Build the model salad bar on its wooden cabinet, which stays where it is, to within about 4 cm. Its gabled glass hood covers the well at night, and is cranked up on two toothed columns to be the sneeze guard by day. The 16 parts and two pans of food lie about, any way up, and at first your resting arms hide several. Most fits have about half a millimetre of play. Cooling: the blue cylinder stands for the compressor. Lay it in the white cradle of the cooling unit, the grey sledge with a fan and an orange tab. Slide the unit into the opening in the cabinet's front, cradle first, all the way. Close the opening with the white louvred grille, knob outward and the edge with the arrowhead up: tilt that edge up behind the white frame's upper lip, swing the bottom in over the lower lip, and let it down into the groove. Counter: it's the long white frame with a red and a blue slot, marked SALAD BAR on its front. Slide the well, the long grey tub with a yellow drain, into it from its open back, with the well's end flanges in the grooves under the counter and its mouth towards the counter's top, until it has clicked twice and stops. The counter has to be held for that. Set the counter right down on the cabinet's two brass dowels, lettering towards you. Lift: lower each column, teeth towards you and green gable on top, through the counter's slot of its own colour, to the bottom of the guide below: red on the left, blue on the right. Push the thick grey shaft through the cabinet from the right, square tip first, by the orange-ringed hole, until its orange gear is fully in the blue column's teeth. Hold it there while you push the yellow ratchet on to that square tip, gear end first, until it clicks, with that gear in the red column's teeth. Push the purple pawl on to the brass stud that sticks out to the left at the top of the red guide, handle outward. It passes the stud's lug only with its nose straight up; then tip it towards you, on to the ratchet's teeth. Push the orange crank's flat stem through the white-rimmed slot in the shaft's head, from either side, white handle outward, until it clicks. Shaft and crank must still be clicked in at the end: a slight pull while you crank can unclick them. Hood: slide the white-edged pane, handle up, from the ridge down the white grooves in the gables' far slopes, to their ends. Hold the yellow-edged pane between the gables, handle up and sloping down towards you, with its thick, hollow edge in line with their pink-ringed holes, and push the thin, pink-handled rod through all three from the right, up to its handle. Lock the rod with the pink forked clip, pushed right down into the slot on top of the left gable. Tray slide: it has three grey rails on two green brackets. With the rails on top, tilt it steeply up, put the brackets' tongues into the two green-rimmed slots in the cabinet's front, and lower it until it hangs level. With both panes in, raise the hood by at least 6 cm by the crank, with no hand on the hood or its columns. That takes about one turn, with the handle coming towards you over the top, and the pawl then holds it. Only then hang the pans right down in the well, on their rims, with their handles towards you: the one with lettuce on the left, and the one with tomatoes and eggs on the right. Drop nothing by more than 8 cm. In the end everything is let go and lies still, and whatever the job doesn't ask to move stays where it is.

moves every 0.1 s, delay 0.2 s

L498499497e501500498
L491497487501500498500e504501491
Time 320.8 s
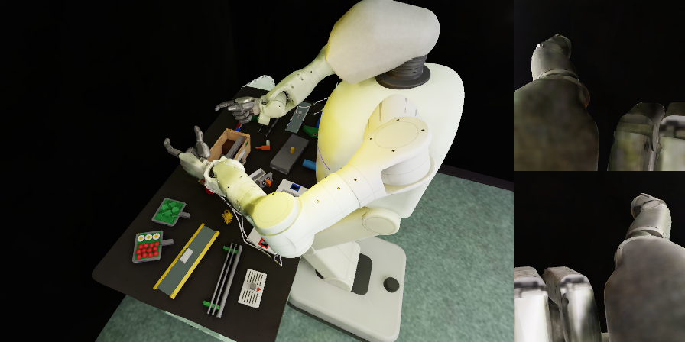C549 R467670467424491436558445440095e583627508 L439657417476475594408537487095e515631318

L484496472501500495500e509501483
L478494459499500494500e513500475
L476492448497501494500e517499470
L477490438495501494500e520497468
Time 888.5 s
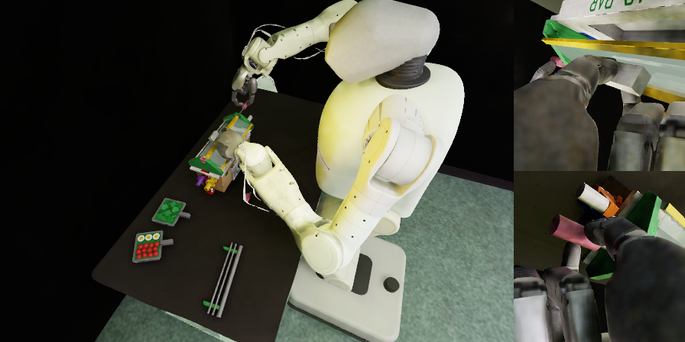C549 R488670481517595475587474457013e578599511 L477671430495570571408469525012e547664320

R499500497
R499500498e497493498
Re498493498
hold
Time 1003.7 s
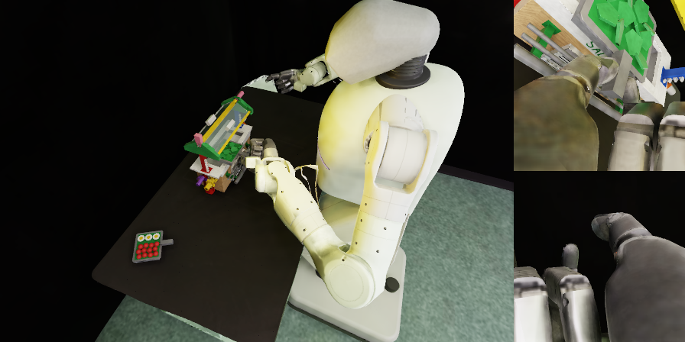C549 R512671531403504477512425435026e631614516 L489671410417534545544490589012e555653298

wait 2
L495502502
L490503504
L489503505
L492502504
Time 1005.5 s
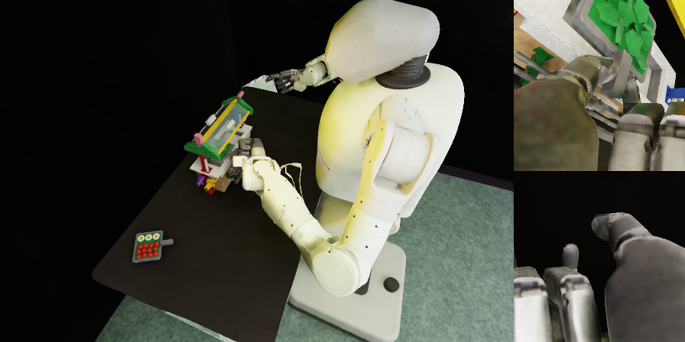C549 R512671531403504477512425435026e631614516 L479674414417534545544490589012e550657305

L498501501
L498501501
L499502501
L500503501
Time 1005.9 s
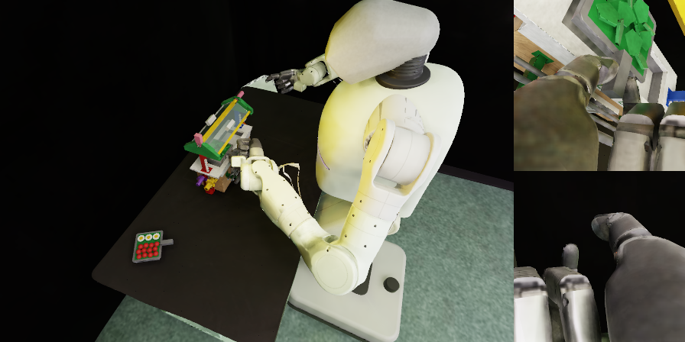C549 R512671531403504477512425435026e631614516 L478675414417534545544490589012e550657306

L500504500
L500504500
L500504500
L501504500
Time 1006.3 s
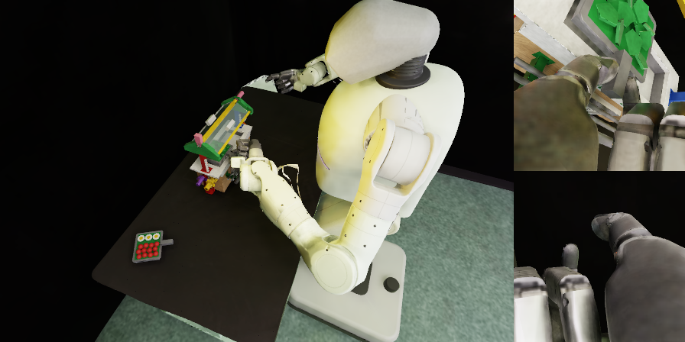C549 R512671531403504477512425435026e631614516 L477676414417534545544490589012e550658307

L501503500
hold
hold
hold
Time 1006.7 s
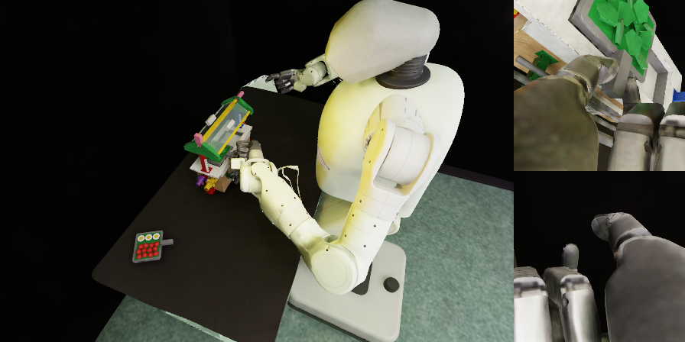C549 R512671531403504477512425435026e631614516 L477677414417534545544490589012e550658307

hold
L500502501
L500503501
L500503500
L500503500
L500503500
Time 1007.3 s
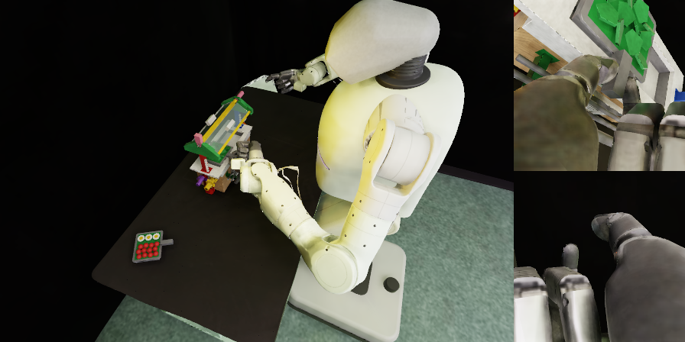C549 R512671531403504477512425435026e631614516 L477678415417534545544490589012e550658307

L500503500
L500503500
L500504500
L500503500
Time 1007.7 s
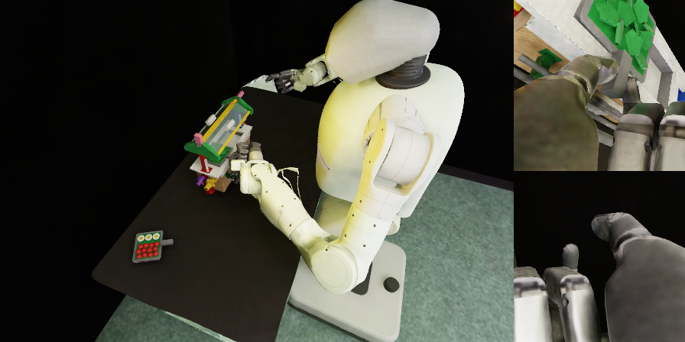C549 R512671531403504477512425435026e631614516 L477680414417534545544490589012e550658307

hold
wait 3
L500500500500500501515
L500500500500500501515
L500500500500500500511
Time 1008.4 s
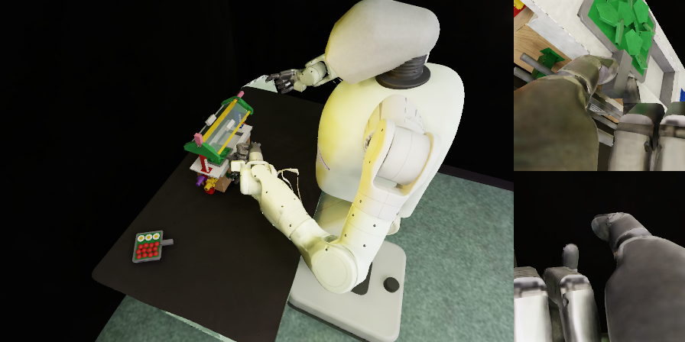C549 R512671531403504477512425435026e631614516 L477680414417534545544490589012e550658307

hold
hold
hold
hold
